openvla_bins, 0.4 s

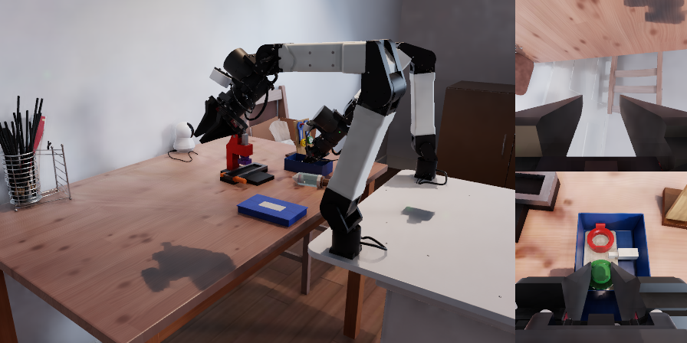R 168 -31 1513, -53 59 60, 57 -27 77, 24. L -123 -78 977, -73 69 -5, 45 43 -78, 35. Camera 502, 1 -94 -33

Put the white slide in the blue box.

126 124 129 131 127 132 0 128 128 128 128 128 128 106
